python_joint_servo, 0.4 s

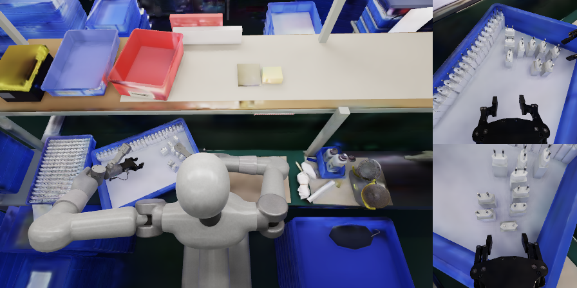R joints 59 12 -87 -100 101 43 -53, 355 159 85, 34 44 -83, 78 -63 -1, 56. L joints -24 111 64 -106 -75 -3 -29, 345 416 154, 57 -41 -71, -58 -81 0, 42. Camera -155 -43 1313, 46 2 -89, 0 -100 -2
right.servo_j([1.031, 0.202, -1.514, -1.744, 1.767, 0.746, -0.920])
right.gripper.move(0.056)
left.servo_j([-0.421, 1.939, 1.120, -1.859, -1.306, -0.060, -0.511])
left.gripper.move(0.042)

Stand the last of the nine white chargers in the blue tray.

right.servo_j([1.075, 0.239, -1.411, -1.873, 1.942, 0.812, -1.083])
right.gripper.move(0.057)
